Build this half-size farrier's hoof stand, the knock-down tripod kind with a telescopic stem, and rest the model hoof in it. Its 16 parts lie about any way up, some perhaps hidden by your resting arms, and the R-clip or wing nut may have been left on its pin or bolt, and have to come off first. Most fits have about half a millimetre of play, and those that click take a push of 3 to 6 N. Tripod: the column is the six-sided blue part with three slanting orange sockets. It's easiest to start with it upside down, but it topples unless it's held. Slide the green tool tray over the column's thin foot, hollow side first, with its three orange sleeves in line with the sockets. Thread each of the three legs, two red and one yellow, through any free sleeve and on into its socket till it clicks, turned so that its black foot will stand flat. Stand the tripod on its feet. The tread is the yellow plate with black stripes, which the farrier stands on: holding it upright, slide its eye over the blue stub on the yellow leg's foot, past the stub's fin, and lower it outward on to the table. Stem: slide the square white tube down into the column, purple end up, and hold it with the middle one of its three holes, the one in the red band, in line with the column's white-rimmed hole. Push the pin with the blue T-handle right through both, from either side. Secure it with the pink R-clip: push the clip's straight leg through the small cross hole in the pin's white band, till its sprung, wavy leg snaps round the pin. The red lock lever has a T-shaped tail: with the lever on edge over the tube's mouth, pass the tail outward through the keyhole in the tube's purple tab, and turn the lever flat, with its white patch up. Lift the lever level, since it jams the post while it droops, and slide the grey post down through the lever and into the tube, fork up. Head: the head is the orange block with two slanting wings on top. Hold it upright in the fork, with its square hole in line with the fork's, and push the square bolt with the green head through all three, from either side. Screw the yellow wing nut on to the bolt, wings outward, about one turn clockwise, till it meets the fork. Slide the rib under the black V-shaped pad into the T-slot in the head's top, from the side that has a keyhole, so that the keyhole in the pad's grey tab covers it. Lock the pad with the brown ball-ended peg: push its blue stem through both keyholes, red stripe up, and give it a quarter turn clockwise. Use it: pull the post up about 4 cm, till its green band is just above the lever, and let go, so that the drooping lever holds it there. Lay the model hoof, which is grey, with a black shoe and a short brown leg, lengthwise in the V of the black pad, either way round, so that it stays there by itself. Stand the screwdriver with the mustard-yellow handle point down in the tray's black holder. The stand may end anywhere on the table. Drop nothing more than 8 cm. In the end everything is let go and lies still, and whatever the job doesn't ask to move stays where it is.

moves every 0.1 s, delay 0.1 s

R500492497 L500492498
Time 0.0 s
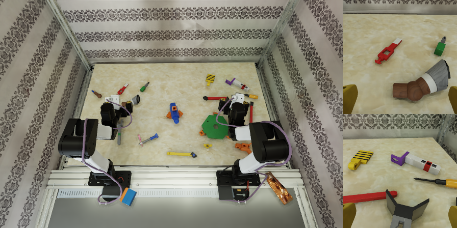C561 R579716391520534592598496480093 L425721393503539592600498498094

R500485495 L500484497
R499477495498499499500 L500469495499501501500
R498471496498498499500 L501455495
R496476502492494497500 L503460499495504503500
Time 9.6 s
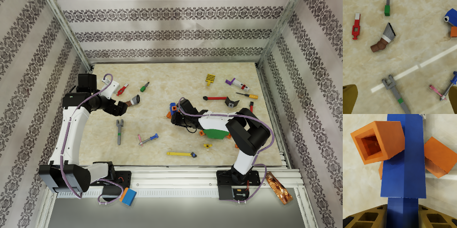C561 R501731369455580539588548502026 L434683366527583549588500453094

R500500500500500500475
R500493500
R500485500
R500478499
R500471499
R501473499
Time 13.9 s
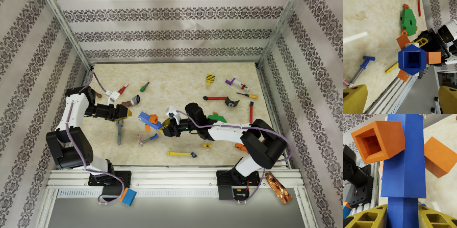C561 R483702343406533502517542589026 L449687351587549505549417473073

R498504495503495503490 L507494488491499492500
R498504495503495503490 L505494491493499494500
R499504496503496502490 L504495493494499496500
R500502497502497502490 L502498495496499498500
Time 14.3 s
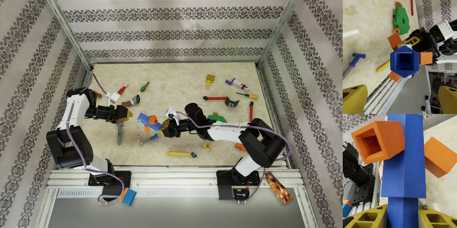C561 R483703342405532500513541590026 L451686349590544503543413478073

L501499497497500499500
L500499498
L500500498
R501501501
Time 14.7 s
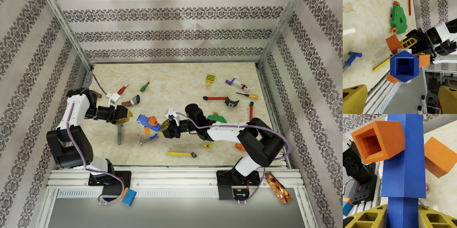C561 R483703341405530498510539591026 L451686349591542503542411480073

R501502501 L500499498
R501502501 L500499498
R501502501 L500499498
R501502501 L500499498
L500499498
L500499498
L500499498
L504501498
L507503498
L513506499
L518509500501500500500
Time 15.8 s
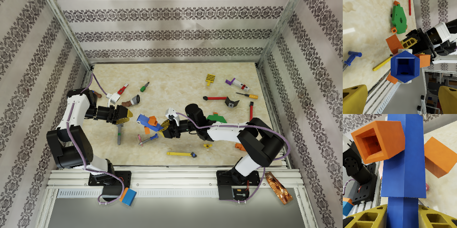C561 R483703341405530498510539591026 L452686348591542502542411482073

L520509503504499501500
L518508511510498501500
L517508516512498501500
L518509519513498500500
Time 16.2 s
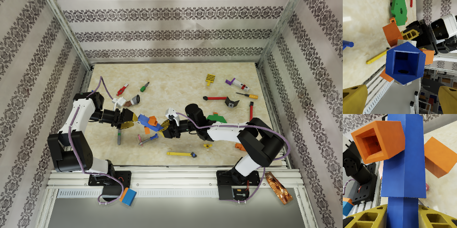C561 R483703341405530498510539591026 L457689344590543497542410489073

L514506519513498499500
L514504520513498499500
L513502520514498499500
L514502518514499499500
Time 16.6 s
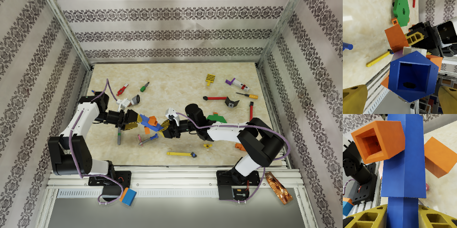C561 R483703341405530498510539591026 L461692344590544497544410491073

L511500518514499498500
L511498518515499498500
L511499518515499498500
L513499516515500498500
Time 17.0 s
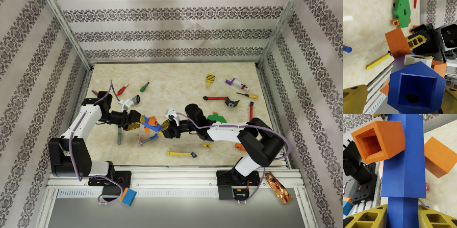C561 R483703341405530497510540591026 L463694345590544497544411492073

L511497517515499498500
L509496518515499498500
L508495517515499498500
L507495516515500499500
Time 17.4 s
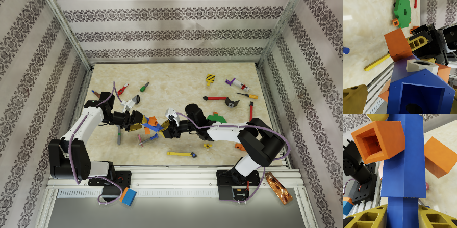C561 R483703341405530497510540591026 L465695345590544497544410493073

L506494516515500499500
L505494516515500499500
L505494516515500499500
L505494515516500499500
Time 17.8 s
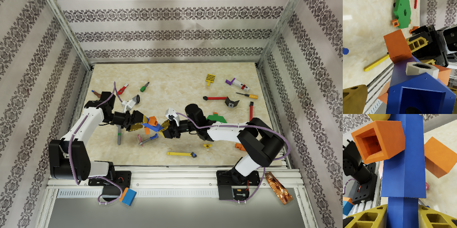C561 R483703341405530497510540591026 L466695345590544498544410493073

L504495515515500499500
L503496515513500499500
L502498515512500499500
L501499513510500499500
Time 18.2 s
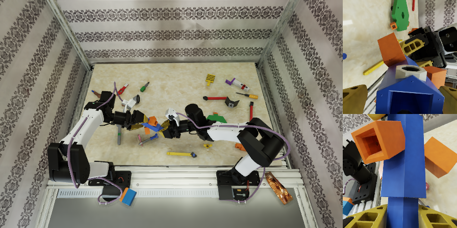C561 R483703341405530497510540591026 L467694346590543500543411488073

L501499511508500500500
L501498508506500500500
L500499506504500500500
L500499504
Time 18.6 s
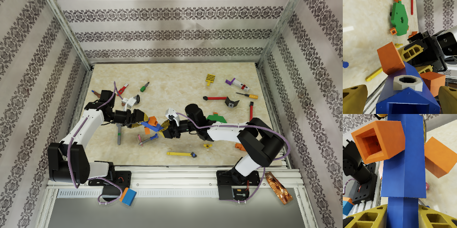C561 R483703341405530497510540591026 L467694348590543503543411483073

L500500502
hold
hold
hold
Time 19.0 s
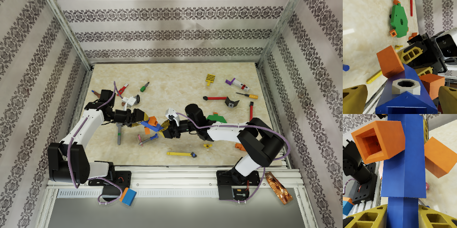C561 R483703341405530497510540591026 L467694349590543503542411481073

hold
L499500500500500500460
L499500500500500500460
L499500500500500500460
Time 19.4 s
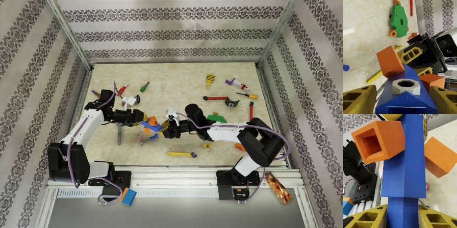C561 R483703341405530497510540591026 L467693349590542503542411481046

L499501500500500501462
L499501500500500501463
L499501500500500501463
hold
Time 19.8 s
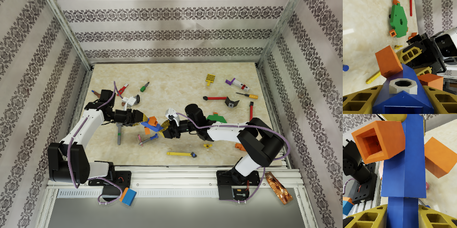C561 R483703341405530497510540591026 L467693349591542503542411481038

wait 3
R500499500501500500531
R500499500500500500531
R500499500500500500526
L502496500
L502495499499501496490
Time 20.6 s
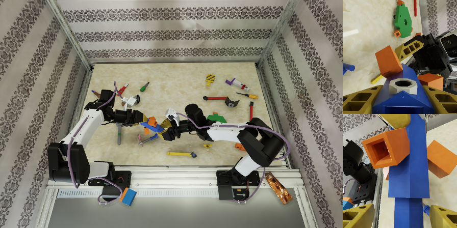C561 R483703341405530497510540591056 L467695349589546504545413480038

L502495499499501496490
L502495499499501496490
R504498500 L503494499500501496490
R508497501 L503493499500501497490
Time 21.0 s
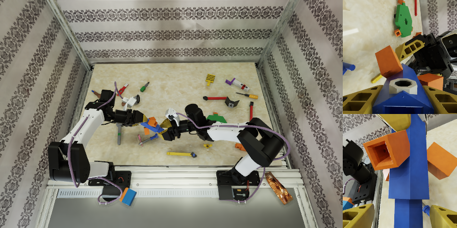C561 R483703341405530497510540591056 L467695349589545504545413480038

R519494501500501500500 L502494500
R530492500 L501496500
R535495497496504497500 L501497500
R534502494492507494500
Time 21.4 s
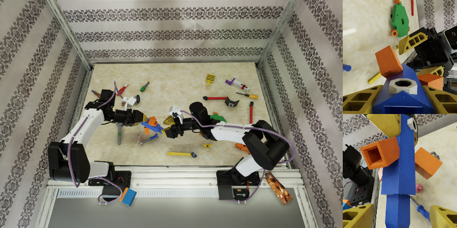C561 R488699344404528503514538591056 L467694349590543503543412480038

R530513493485514491500
R528521496479522488500
R528527502474531486500
R528529506472536485500
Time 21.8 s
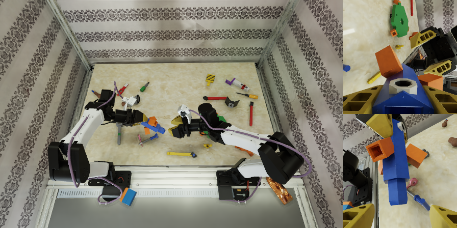C561 R496698344406532513527544585056 L467694349590543503543412480038

R529531506470538485500
R532533507470540485500
R535534507470542484500
R536532507471542484500
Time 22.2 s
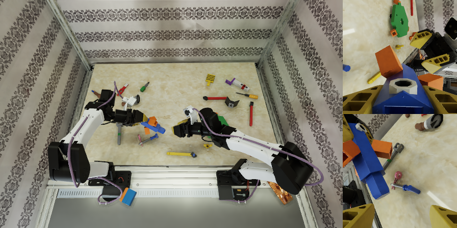C561 R502701345418546533556558559056 L467694349590543503543412480038

R536528508472543484500
R536520510474543485500
R536517510475543485500
R537521508474543484500
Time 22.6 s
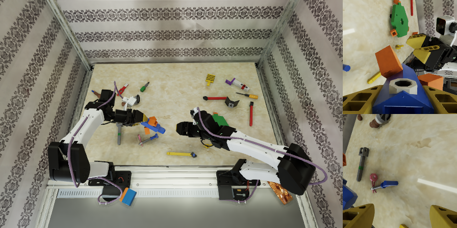C561 R509707347439565545578560518056 L467694349590543503543412480038

R539526505473543483500
R541526501473542482500
R542524499474542482500
R542522498474541482500
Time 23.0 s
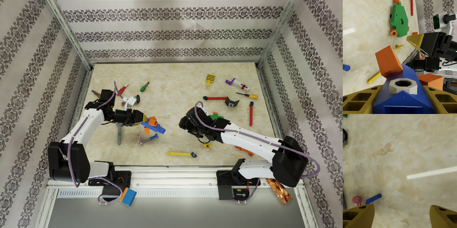C561 R515711351464582545582551473056 L467694349590543503543412481038

R544522497474542482500
R546521496474542481500
R546520494474540481500
R545518491474538481500
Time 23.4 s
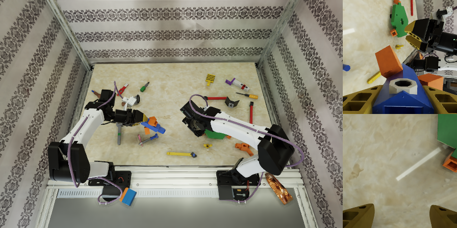C561 R522716354488594533568532435056 L467694349590543503543412481038

R541514488477532482500
R536511484479526484500
R529508482484517487500
R524506481487511489500
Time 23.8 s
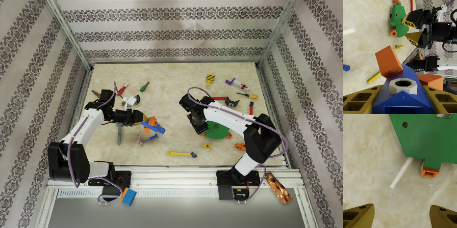C561 R529719357504598519547515413056 L467694349590543503543412480038

R520504481489507491500
R517503483490504491500
R516503485491503492500
R515503486491503492500
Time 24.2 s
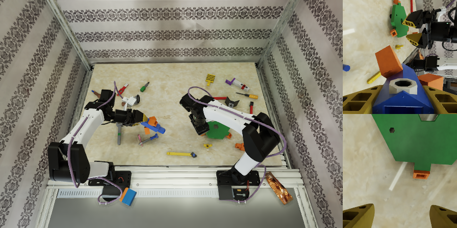C561 R530720356507599515543511410056 L467694349590543503543412480038

R515503486492502493500
R512502487493501494500
R510501489495500495500
R507500492496500497500
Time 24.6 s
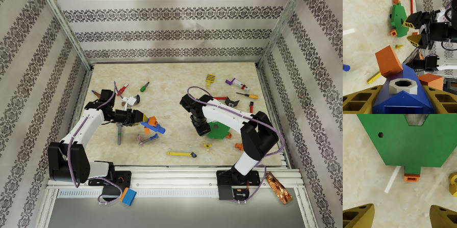C561 R533720354512599510541505409056 L467694349590543503543412480038

R504500496
R502500498
hold
hold
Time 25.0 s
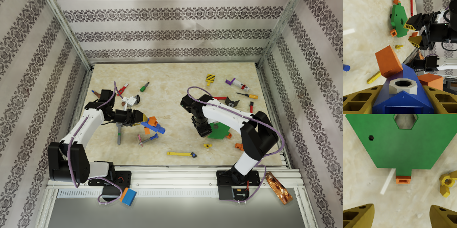C561 R534720352514599507541501409056 L467694349590543503543412480038

hold
R502500504500497501500
R504500507499494501500
R511499517497485503500
R515498524495476504500
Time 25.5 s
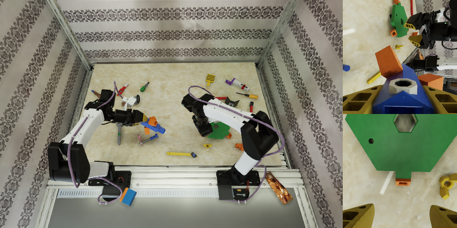C561 R536720353513599506542500409056 L467694349590543503543412480038

R521497533493466506500
R522497537492459507500
R523497538491453508500
R524497536490450508500
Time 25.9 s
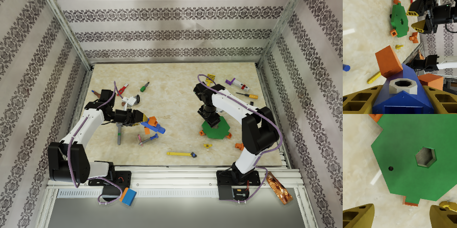C561 R544719364507600502561497421056 L467694349590543503543412480038

R524497534490449509500
R524497532489449509500
R522497528490451508500
R519497524490454508500
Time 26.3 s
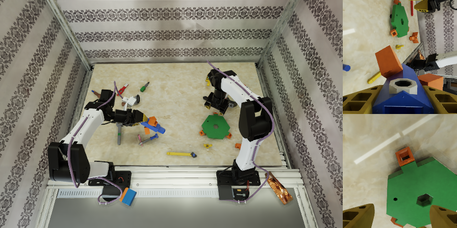C561 R554718379500600494588497452056 L467694349590543503543412480038

R513498513492463507500
R508499505493471506500
R502500497494481504500
R498500496496488503500
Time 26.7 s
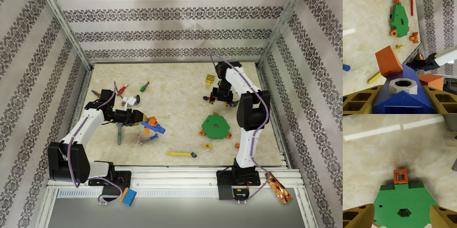C561 R559718385498599487598500481056 L467694349590543503543412480038

R497501496498492502500
R497501497499495502500
R497501499499496502500
R497501499499496502500
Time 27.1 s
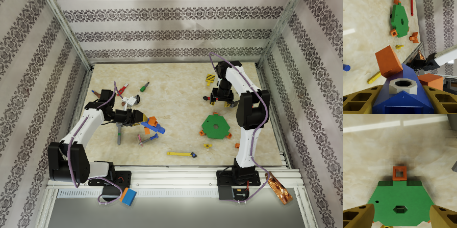C561 R559717384498599485599500487056 L467694349590543503543412480038

R497501499500497501500
R498501500
R499501500
R500501501
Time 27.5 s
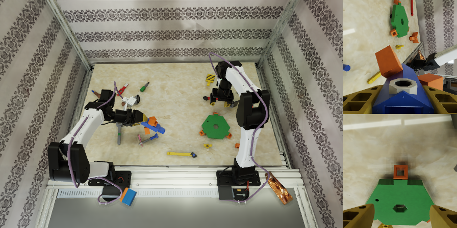C561 R559717384497599484599501489056 L467694349590543503543412480038

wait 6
R499508500497500501500
R499514500495500501500
R498525499490500501500
R497530499488499501500
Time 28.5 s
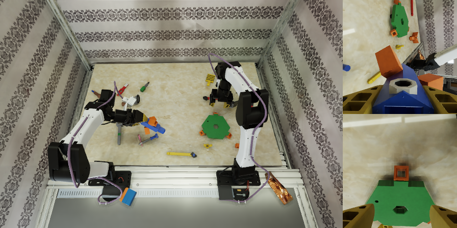C561 R559720384497598481599501490056 L467694349590543503543412480038

R497526500489499502500
R498519497491499502500
R499512496494500502500
R500507496496500501500
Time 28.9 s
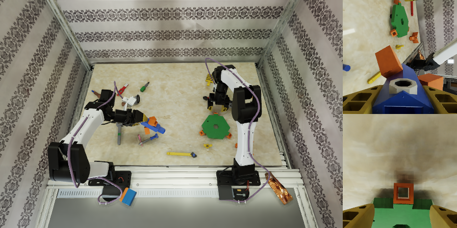C561 R558731384496595471600501490056 L467694349590543503543412480038

R500507496
R500508495
R500510495
R500512494
